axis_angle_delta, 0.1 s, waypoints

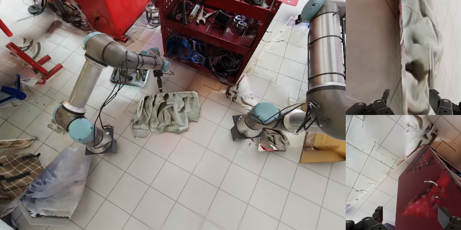R 376 -688 622, 49 1 -87, -2 100 0, 88. L 402 70 70, -79 -5 -61, -61 -3 79, 64. Camera -309 30 1194, 40 -3 -92, -10 -99 -1

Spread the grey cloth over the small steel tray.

left position: -3.6 -0.2 -2.9; rotation: -0.21 -0.47 0.86 0.4; gripper: 6.5
